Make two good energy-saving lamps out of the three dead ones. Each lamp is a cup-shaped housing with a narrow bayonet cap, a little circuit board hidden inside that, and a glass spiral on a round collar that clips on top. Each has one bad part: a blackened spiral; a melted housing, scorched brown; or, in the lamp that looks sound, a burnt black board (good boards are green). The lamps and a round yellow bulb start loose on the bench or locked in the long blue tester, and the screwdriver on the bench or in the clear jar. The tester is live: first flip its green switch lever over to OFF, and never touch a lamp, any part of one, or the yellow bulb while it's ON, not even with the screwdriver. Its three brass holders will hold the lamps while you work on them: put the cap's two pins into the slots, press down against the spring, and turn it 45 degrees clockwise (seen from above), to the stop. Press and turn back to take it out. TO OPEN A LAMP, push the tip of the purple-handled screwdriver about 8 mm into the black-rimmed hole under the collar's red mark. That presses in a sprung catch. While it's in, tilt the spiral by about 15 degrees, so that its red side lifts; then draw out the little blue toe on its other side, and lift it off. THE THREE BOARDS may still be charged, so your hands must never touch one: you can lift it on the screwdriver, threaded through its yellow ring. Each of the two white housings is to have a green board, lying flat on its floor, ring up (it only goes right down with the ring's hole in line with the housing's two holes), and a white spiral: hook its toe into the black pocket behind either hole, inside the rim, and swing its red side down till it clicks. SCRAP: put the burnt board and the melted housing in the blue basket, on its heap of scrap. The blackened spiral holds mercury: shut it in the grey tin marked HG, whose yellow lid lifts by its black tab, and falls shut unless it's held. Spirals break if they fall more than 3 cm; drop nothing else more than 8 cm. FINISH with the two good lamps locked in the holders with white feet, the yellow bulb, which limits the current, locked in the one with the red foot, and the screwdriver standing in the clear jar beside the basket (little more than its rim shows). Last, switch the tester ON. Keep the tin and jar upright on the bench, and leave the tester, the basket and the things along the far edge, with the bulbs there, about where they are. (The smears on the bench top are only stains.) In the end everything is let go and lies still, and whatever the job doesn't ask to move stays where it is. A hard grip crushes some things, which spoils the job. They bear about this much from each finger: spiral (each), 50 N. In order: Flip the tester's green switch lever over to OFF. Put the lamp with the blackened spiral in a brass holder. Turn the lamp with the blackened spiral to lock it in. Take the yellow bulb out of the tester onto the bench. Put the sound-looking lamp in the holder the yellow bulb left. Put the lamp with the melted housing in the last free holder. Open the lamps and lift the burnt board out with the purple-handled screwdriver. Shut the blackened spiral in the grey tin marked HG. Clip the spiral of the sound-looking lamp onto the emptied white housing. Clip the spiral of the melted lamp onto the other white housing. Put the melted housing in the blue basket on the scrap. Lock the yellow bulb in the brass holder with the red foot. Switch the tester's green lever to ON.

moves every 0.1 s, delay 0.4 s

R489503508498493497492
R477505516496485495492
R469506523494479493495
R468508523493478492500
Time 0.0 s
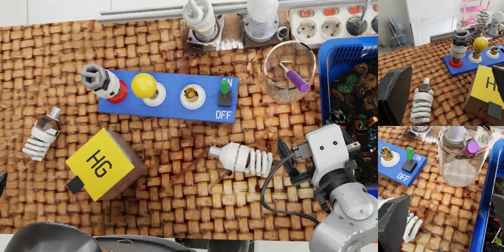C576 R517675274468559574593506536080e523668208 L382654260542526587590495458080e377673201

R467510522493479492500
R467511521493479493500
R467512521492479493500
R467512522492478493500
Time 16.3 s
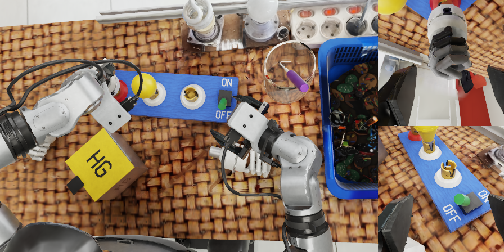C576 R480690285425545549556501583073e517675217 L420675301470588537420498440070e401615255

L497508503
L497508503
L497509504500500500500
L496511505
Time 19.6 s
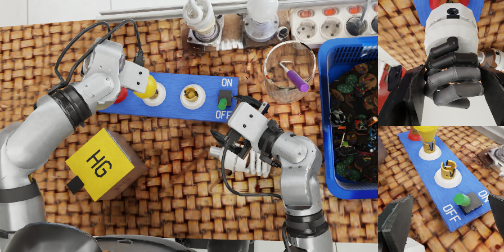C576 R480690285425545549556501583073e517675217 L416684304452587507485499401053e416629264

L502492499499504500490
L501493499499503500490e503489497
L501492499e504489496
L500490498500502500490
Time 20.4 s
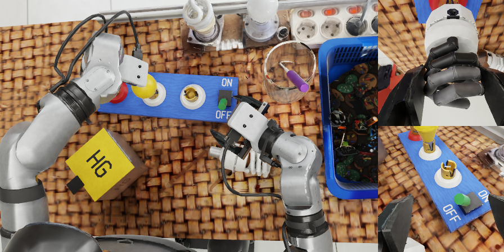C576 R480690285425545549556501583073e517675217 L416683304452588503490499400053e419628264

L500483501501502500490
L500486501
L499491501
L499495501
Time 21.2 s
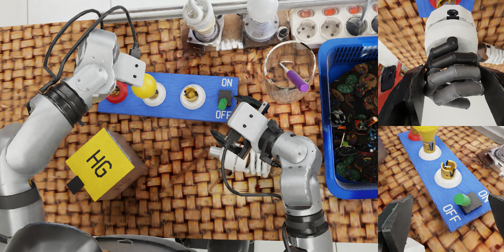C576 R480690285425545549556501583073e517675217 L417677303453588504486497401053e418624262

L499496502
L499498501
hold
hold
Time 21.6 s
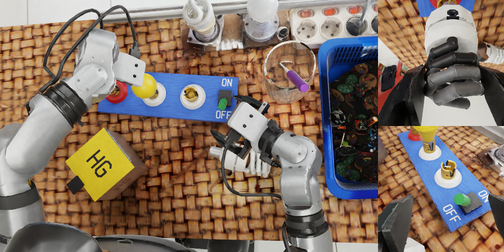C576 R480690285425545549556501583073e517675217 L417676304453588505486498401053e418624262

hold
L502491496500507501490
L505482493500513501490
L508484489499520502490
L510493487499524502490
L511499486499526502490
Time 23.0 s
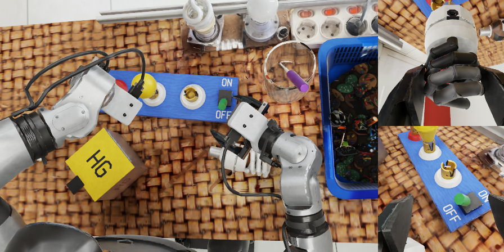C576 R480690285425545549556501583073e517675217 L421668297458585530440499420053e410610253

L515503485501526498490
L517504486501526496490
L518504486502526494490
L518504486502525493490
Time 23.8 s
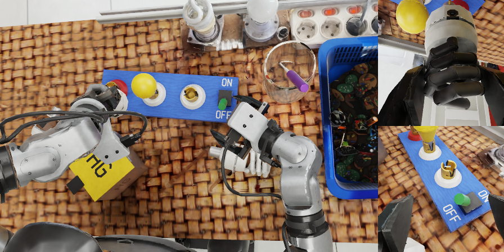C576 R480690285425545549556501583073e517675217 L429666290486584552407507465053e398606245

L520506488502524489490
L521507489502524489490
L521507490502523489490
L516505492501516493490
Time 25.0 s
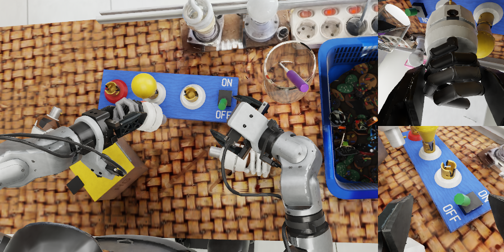C576 R480690285425545549556501583073e517675217 L443670284548573548412537530053e383616243

L521499499503517494490
L521499500503518495490
L521498501504519496490
L518499500503517496490
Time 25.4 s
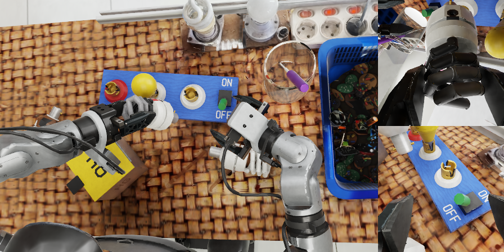C576 R480690285425545549556501583073e517675217 L448670285561568542422542546053e384617245

L517498502504518498490
L518498503505520499490
L518499505506523502490
L516499505506523504490
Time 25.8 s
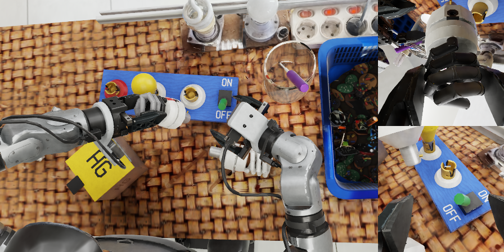C576 R480690285425545549556501583073e517675217 L454671286570564531434542562053e387618249

L513499508507522506490
L512499508507521507490
L510497508507521507490
L509495507507520508490
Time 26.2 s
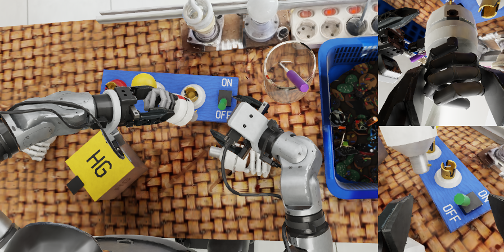C576 R480690285425545549556501583073e517675217 L458672288574565518449535579053e393618254

L507496507507520509490
L507496507507520509490
L505495505505513505490
L505495505504512505490
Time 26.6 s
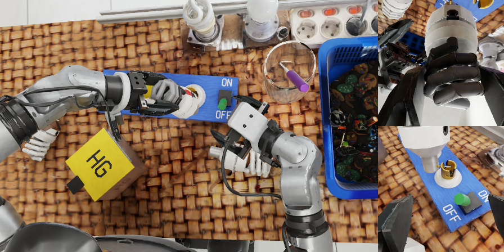C576 R480690285425545549556501583073e517675217 L461673292569572506468523592053e402618257

L505496504504513505490
L506496505505512505490
L505496505504511504490
L505498504504512505490
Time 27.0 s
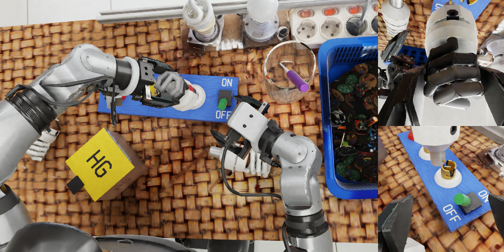C576 R480690285425545549556501583073e517675217 L462672294561579499485513598053e410618259

L505498504504513505490
L503498503503508503490
L502500502501504501490
L502503500500502500490
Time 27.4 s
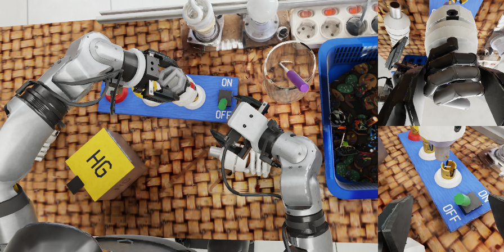C576 R480690285425545549556501583073e517675217 L463671296554584495499506600053e415619260

L503504499500503499490
L503504499
L504504499499502499490
L503505499500502500490
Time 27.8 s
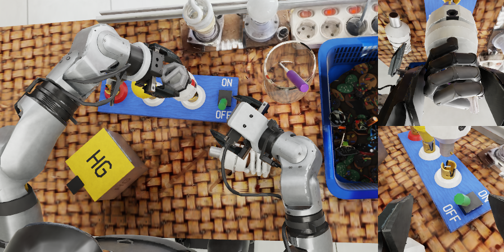C576 R480690285425545549556501583073e517675217 L464671298549587494508503600053e419620260

L503505499
L503505499500502500490
L503506498
L503505499499502500490e499507503
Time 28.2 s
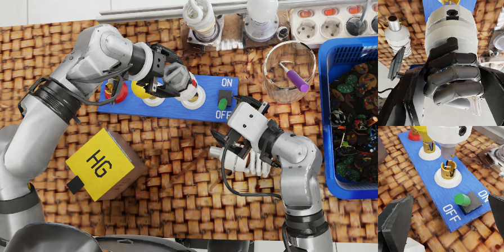C576 R480690285425545549556501583073e517675217 L464673298549587493510502599053e419621261

L503504499499502499490
L504501499
L503498499
L502499499
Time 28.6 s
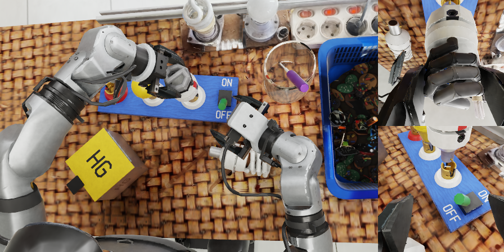C576 R480690285425545549556501583073e517675217 L464675298547588493512501599053e420622261

L502499498
L503499498
L503499498
L502500498
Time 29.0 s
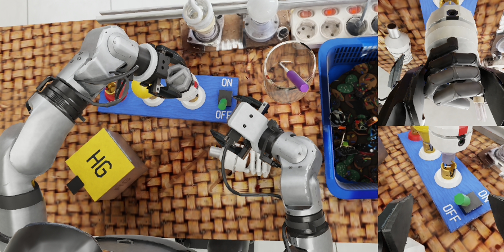C576 R480690285425545549556501583073e517675217 L464676298546588493514501599053e420624262

L502500499
L501500499
hold
hold
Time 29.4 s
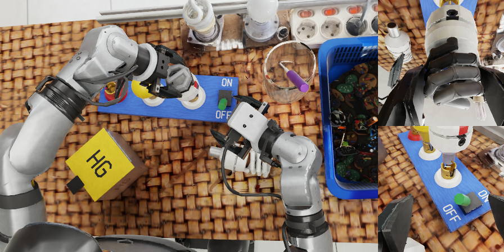C576 R480690285425545549556501583073e517675217 L465676298547588492514501599053e419624262

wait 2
L500501500
L499503501
L499504502
L499504502
L499502502
L499501501
L499501501
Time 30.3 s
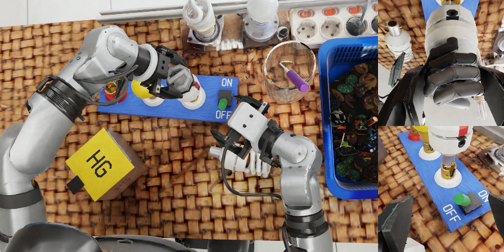C576 R480690285425545549556501583073e517675217 L465676298548587491514502599053e419624262

hold
L499502501
L499503501
L499504501
L499504500
L500505500
L500505500
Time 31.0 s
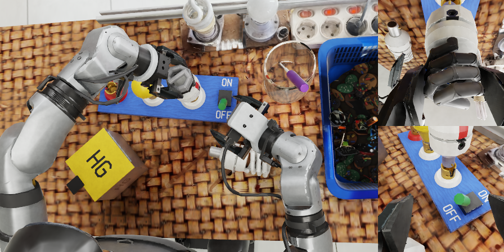C576 R480690285425545549556501583073e517675217 L465677298548587491514502599053e419625263

L499505500
L500504500
L499505500
L499506500
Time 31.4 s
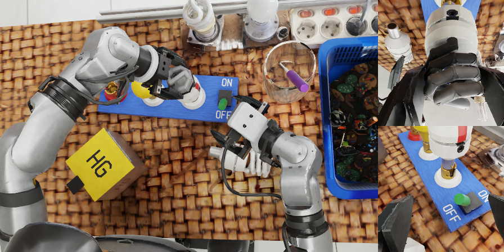C576 R480690285425545549556501583073e517675217 L465678298548587491514502599053e419626263

L499508500
L500506499
L500506499
L500506499
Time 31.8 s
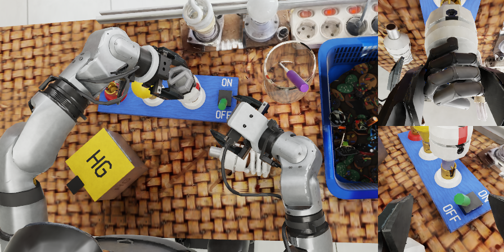C576 R480690285425545549556501583073e517675217 L465679298548587492514502599053e419626263

L500506499
L500506499
L500504499
L500502499
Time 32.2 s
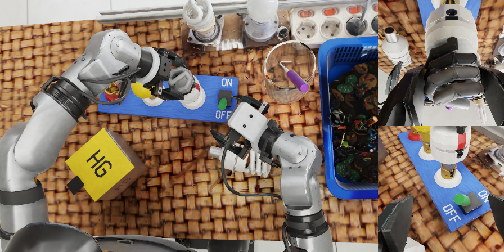C576 R480690285425545549556501583073e517675217 L465681298548587492514502599053e419627263

L500502498
L500501499
L500501499
hold
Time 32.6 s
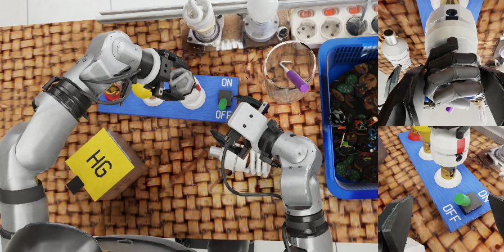C576 R480690285425545549556501583073e517675217 L464682298548587492514502599053e419628263

hold
L500500500501501500514
L500500500501501500511
L500500500500500500508
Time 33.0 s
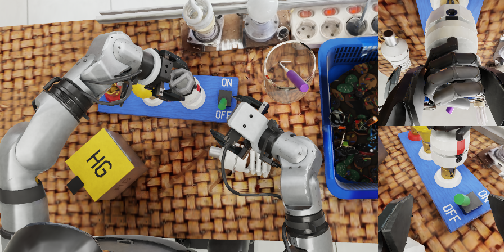C576 R480690285425545549556501583073e517675217 L465682298548587492514502599053e419628263

hold
hold
hold
hold
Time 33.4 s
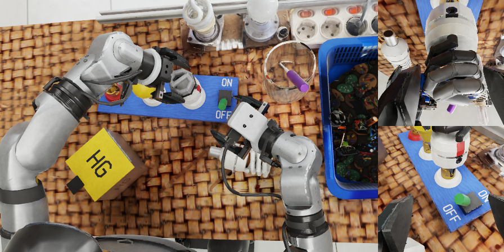C576 R480690285425545549556501583073e517675217 L465682298548587492515501599062e419628263

hold
L500500501500492500500
L500500501500484500500
L500501499499479500500
L500502498499478500500
L500502498499477500500
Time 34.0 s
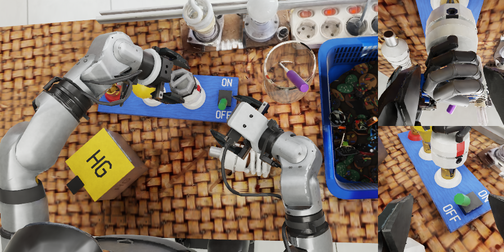C576 R480690285425545549556501583073e517675217 L465682298548587492514501599062e419628263

L501502497498477499500
L501502497498477499500
L501502497498477499500
L500501497498477500500
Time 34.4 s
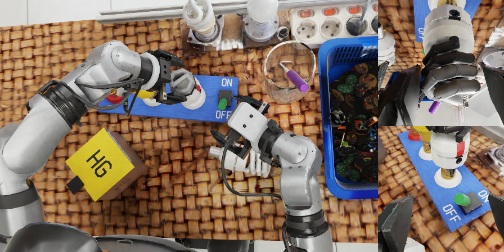C576 R480690285425545549556501583073e517675217 L464682299548588505490500599062e417624262

L501501497498477500500
L501501497498477499500
L501501497498477499500
L502500496498486499479
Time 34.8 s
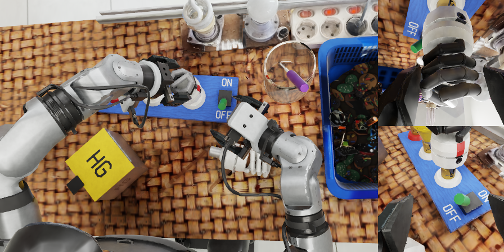C576 R480690285425545549556501583073e517675217 L464682300544588518462500593062e416621261

L502500496499494499479
L502500497499499500486
L503500497499500499489
L502500498499500500489
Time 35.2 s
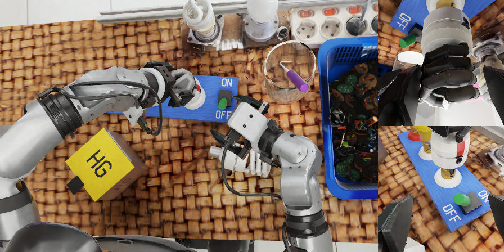C576 R480690285425545549556501583073e517675217 L463683300538588529439500579059e416621261

L502500498499501499489
L502501498
hold
L501502499
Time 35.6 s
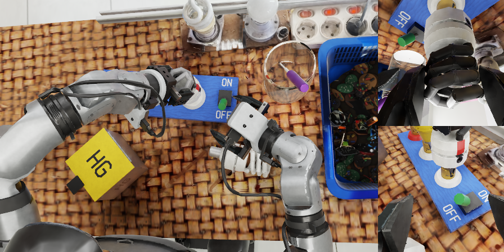C576 R480690285425545549556501583073e517675217 L463683300536588530436500577053e416620261

L500504499
L500506500
L500507499
L500507499
L500506499
L500505499
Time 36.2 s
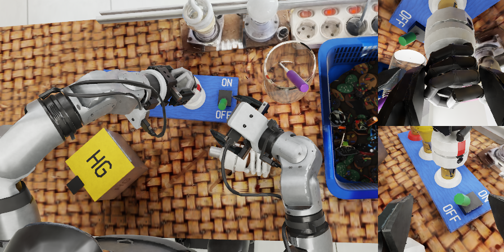C576 R480690285425545549556501583073e517675217 L463683300537588530436501577053e416621261

L500505499
L500504498500507501490
L500504498500514501490
L500504498500519501490
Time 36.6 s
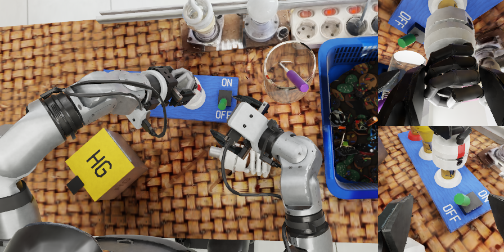C576 R480690285425545549556501583073e517675217 L463684300537588530436501577053e416621261

L500504498499521501490
L500503498499521501490
L500503498500521501490
L500503497500521500490
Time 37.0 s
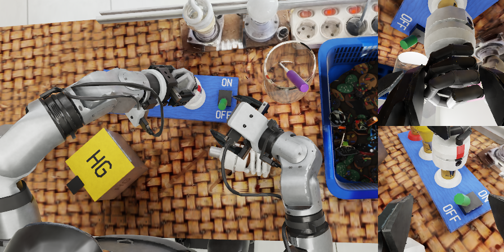C576 R480690285425545549556501583073e517675217 L464684300540588527444500583053e416621261

L500503497500521500490
L500502497500522501490
L500502498500522501490
L500502498500522501490
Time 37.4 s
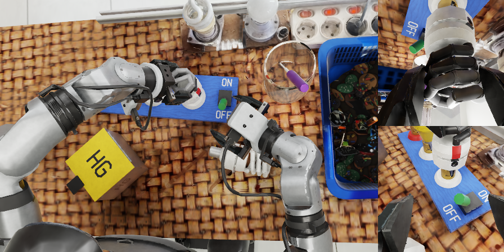C576 R480690285425545549556501583073e517675217 L464684299545588517464501593053e416622262

L500502498499521501490
L499501498500521501490
L499501498500521501490
L498500498500514501490
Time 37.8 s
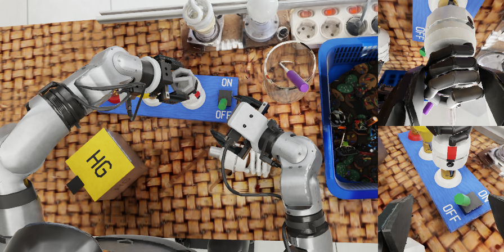C576 R480690285425545549556501583073e517675217 L464683299549587505488501599053e417624262

L498498499500506502490
L498499499
hold
hold
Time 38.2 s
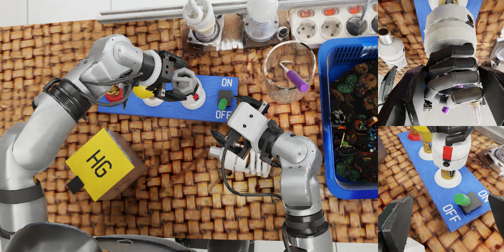C576 R480690285425545549556501583073e517675217 L465683299549587494511501599053e418628264

hold
hold
hold
hold
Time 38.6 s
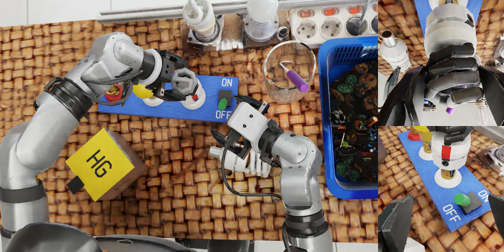C576 R480690285425545549556501583073e517675217 L465683299548587492514501599053e419629264

hold
hold
L500500500500500500514
L500500500500500500511
L500500502501499499508
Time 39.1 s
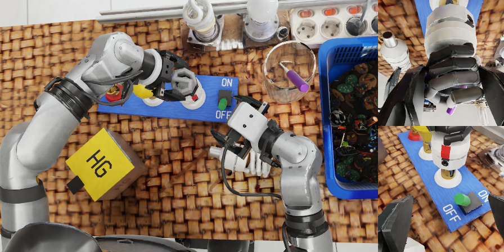C576 R480690285425545549556501583073e517675217 L465683298548587492514501599053e419628264

L500500502
hold
hold
hold
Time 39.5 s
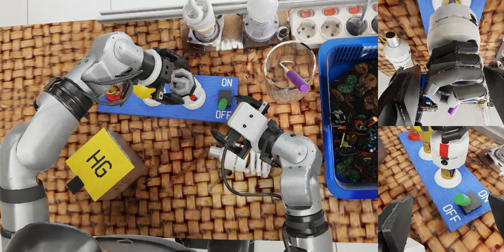C576 R480690285425545549556501583073e517675217 L465683298547588491515502599062e419628264

hold
L495486501
L489473502
L480471502499494502500
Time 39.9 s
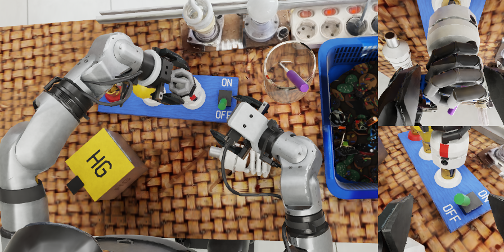C576 R480690285425545549556501583073e517675217 L464683298548588491515502599062e419628263

L475479500498487504500
L476495498497483505500
L480506497497482505500
L484512497497485504500
L484511498497484504500
